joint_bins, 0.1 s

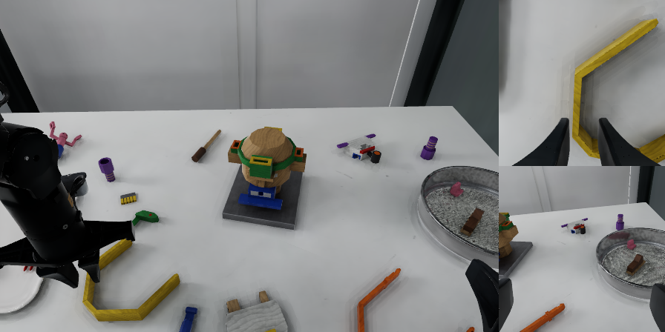R joints 4 0 -1 -5 20 14, 176 -293 172, 97 1 -25, -3 -99 -13, 100. L joints -17 94 -50 -1 48 -32, 264 212 53, 2 0 -100, 27 -96 0, 21. Camera -2 -21 470, 76 1 -65, 0 -100 -1

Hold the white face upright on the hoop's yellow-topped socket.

128 128 128 128 128 128 255 119 128 124 129 132 116 56
